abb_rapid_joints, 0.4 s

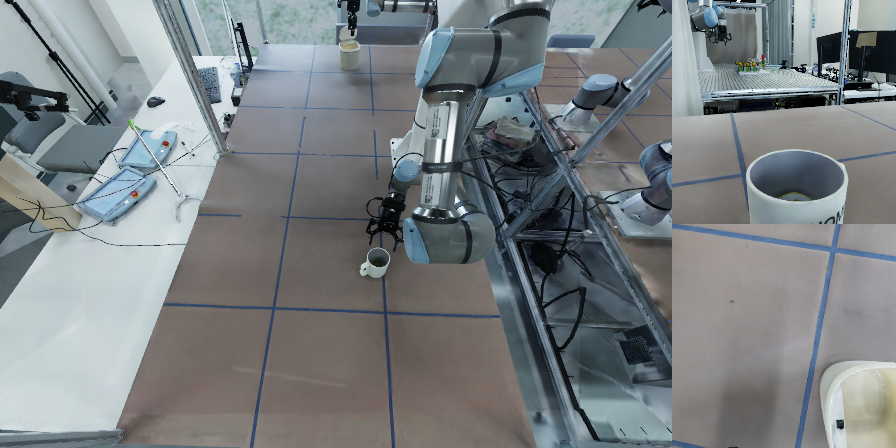R joints 91 -113 114 -87 137 -8, 341 -788 248, 5 5 -100, 17 -98 -4, 88. L joints -3 -95 -111 -36 -73 -174, 222 580 77, 28 92 -26, 96 -29 0, 88. Camera 378 1118 1024, 2 -56 -83, -100 -3 0
T_ROB_R: MoveAbsJ [90.6,-112.8,114.4,-87.4,137.1,-7.6], vmax, fine, tool0;
T_ROB_R: g_MoveTo 87.6;
T_ROB_L: MoveAbsJ [-2.8,-95.0,-110.7,-36.1,-72.9,-173.7], vmax, fine, tool0;
T_ROB_L: g_MoveTo 87.5;

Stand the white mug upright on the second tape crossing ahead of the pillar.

T_ROB_L: MoveAbsJ [-3.8,-92.5,-109.8,-39.7,-72.4,-172.8], vmax, fine, tool0;
